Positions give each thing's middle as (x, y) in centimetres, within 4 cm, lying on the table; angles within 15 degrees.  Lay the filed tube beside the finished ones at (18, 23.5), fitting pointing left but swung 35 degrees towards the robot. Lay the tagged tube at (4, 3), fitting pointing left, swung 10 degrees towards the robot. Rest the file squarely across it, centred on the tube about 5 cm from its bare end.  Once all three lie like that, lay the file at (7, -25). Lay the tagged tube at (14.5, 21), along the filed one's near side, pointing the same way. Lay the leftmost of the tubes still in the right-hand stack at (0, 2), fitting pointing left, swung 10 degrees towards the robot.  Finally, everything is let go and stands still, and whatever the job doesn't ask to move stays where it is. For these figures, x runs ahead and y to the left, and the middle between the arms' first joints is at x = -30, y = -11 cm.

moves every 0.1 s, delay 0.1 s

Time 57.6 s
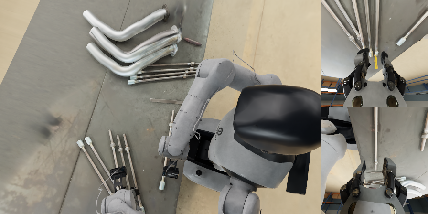C576 R511735257499600500401499514050e550656323 L466735205499600499596501527032e526654160

hold
hold
hold
hold
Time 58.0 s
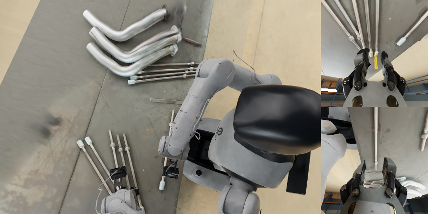C576 R511735257499600500401499514050e550656322 L466735205499600499596501527032e526654160

hold
hold
hold
hold
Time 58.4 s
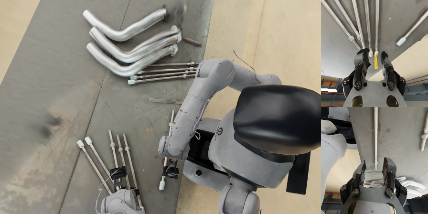C576 R511735257499600500401499514050e550656322 L466735205499600499596501527032e526654160

done
